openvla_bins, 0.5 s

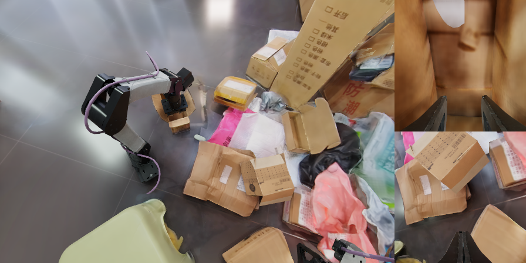R 253 285 438, 4 -21 98, 79 61 10, 0. L -100 -89 851, -4 35 94, 95 -29 15, 30. Camera 810, 0 -43 -90

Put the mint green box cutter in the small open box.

128 128 128 128 128 128 0 130 104 75 128 130 131 87
